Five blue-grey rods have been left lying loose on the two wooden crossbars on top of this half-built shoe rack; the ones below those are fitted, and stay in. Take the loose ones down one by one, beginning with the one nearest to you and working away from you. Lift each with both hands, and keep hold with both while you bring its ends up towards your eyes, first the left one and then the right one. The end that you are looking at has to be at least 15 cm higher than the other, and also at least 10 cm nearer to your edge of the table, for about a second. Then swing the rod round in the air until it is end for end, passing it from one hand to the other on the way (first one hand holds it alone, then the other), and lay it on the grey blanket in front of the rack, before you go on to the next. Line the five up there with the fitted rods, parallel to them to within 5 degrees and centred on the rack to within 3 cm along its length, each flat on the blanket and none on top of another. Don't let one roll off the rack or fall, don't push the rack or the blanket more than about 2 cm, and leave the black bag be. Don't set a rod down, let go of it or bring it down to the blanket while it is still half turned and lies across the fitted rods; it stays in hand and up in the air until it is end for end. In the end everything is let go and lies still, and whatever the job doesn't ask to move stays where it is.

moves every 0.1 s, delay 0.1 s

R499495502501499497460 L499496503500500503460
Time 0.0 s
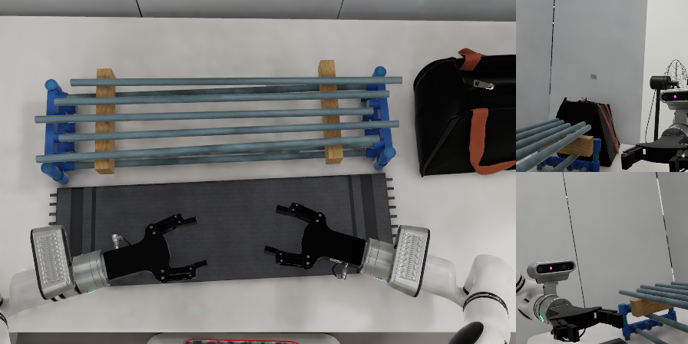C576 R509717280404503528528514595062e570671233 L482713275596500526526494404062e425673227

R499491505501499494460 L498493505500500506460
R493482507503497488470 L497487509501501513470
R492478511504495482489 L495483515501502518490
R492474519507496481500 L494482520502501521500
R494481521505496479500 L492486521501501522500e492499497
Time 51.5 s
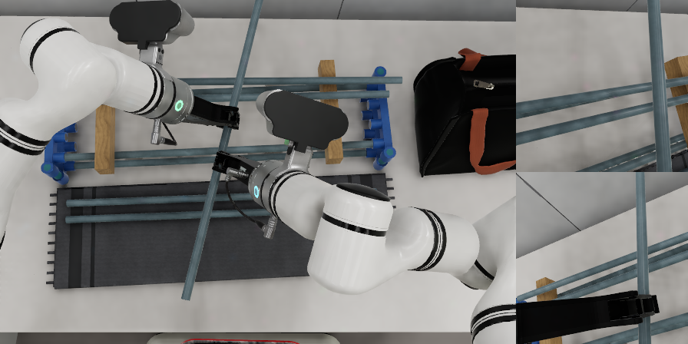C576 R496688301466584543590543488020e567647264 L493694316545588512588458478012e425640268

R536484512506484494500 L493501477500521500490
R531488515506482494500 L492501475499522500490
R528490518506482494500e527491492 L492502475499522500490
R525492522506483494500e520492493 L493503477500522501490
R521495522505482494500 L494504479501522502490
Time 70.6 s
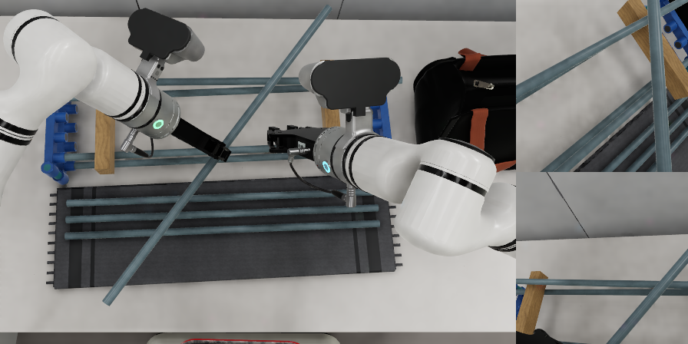C576 R512681309465583542593528522020e583639262 L490695304546588494572458445012e424638268

R517498528507483493500 L496505481503522503490
R514499529507483492500 L496506482504522504490
R510500527507483493500 L497509484506522505490
R507502526507482493500 L498511486507522504490
R506506525506483493500 L498514488507522504490
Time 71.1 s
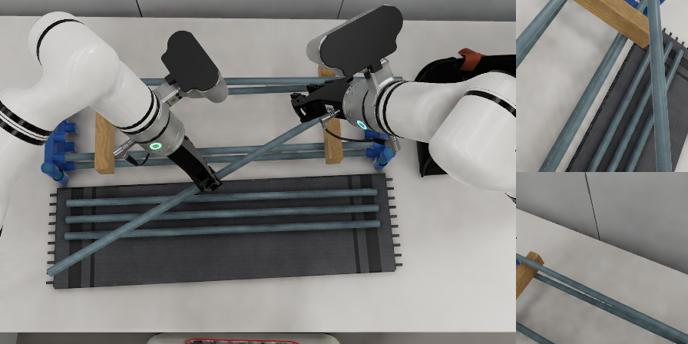C576 R519680322463583541584512552020e588635261 L487699295537592484549467419012e425637270

R503507523507483493500 L498517489507522503490
R501509521507482492500 L499519490508522502490
R501510519507482492500 L499521490508521502490
R499513516507481493500 L500525488508515502490e500520490
R498516514507481493500e489505504 L501527487508509501490e496525485
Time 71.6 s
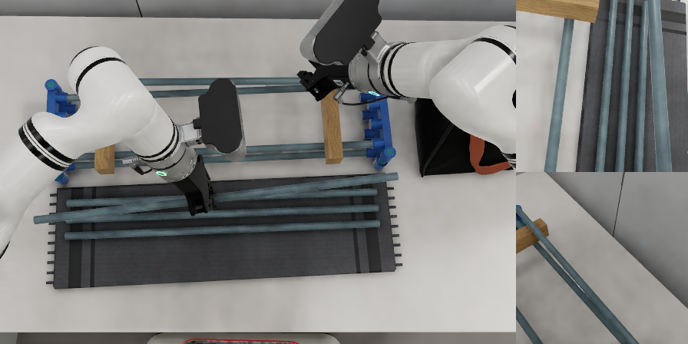C576 R522685334462584538559490580020e585632264 L486709290525596486511483402012e426641267

R498519511507481492500e489507503 L501530485508505500490
R497520509507480492500 L501531485508501500490
R499522506507480492500 L501532484508500500490
R498522504507481492500 L502532484508500500490
R498523502506483493500 L502532485505499500490
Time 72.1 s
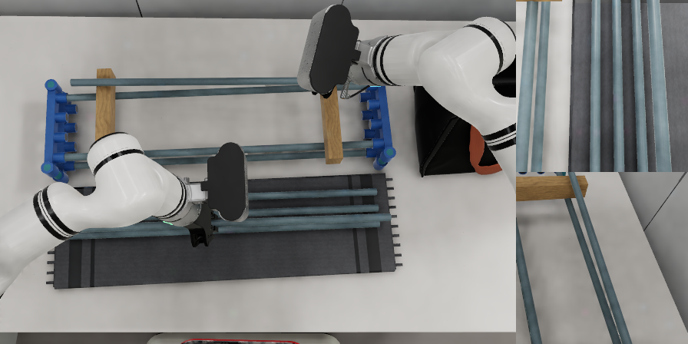C576 R522695339462585535522471593020e581635265 L486725282523597500504499400012e422654258

R498523501506483493500 L502532486503499500490
R499520500504489496500 L502530490
R499518500502495498500 L503528492
R500515500 L501522496
R500512500 L501515497
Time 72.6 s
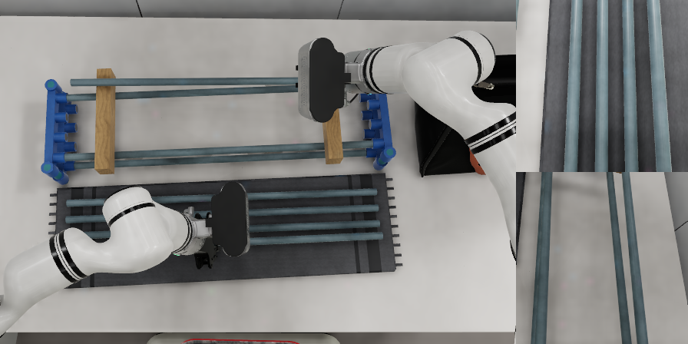C576 R521705340462586534500463593020e579638265 L486739277523597504505503400012e421661249

R501507500 L501507499
R501503500 L501502499
hold
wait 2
L500501500500501500514
L500500500500501500509
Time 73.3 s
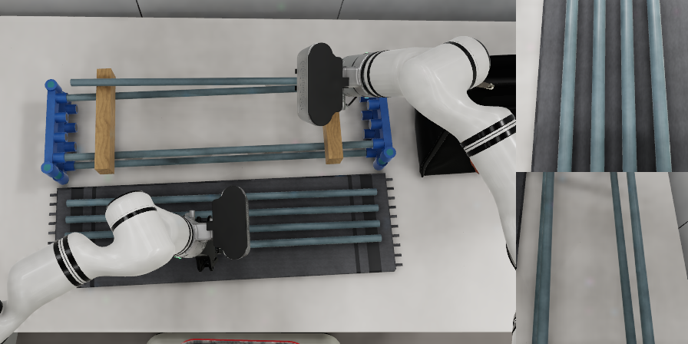C576 R521708340462586534499463593020e578639264 L486743277523597504505503400013e421663248

L500500500500500500507
hold
hold
hold
R499501500 L500491499
R498501500 L500482499
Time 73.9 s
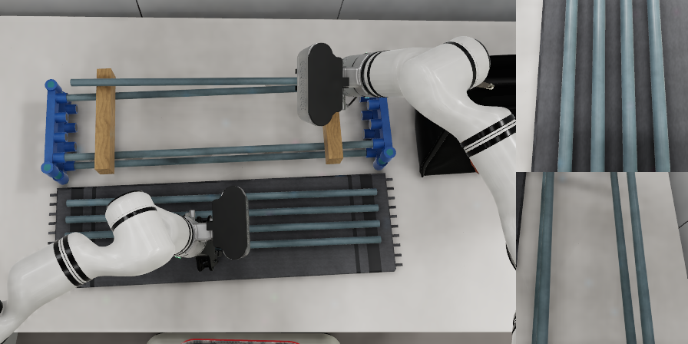C576 R521708340462586534499463593020e578639264 L486742276523597504505503400021e421662248

R495501500 L498464508504501499500
R494500500 L495450515507501498500
R493501500 L491448530510501497500
R492501501 L488453540511502497500
R492501500 L486463551511502497500
